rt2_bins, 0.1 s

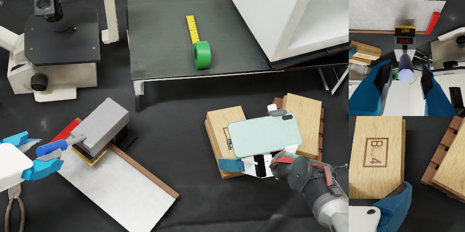R 364 -270 59, 56 5 -82, 9 -100 0, 98. L 377 167 204, 54 -51 -67, 69 72 0, 40. Camera 3 5 918, 50 -12 -85, -15 -99 6

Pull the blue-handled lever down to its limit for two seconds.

0 128 128 128 128 128 128 95 128 128 127 128 128 128 171
